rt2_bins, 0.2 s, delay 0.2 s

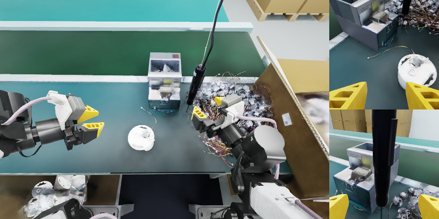R 306 -150 170, 89 44 -5, 44 -90 2, 71. L 256 177 171, 51 -73 -45, -82 -57 -1, 40. Camera 62 -17 555, 51 -1 -86, 0 -100 1

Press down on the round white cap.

0 127 128 128 128 129 128 61 130 120 114 126 121 119 169
